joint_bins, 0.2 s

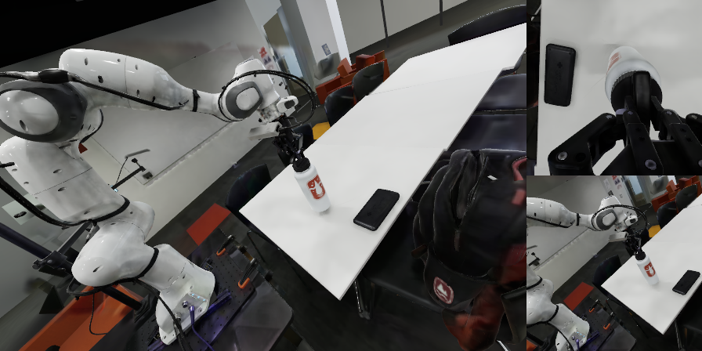R joints -28 9 17 -119 -4 130 -16, 570 -111 314, 3 0 -100, -12 99 0, 18. Camera 198 -602 615, 36 82 -44, 68 -56 -48

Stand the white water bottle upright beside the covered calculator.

128 137 126 141 126 124 126 1
